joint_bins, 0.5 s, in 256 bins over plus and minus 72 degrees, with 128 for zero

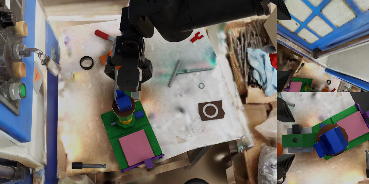R joints -121 -48 137 -100 -20 1 64, 472 -231 138, -1 3 -100, 77 64 1, 74. L joints 136 39 -172 -118 -164 69 48, 265 234 528, 54 -9 -84, -16 -99 0, 108. Camera 169 35 1039, 26 -26 -93, -71 -71 0

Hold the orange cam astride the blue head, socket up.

140 135 118 150 112 153 131 108 128 128 128 128 128 128 128 255
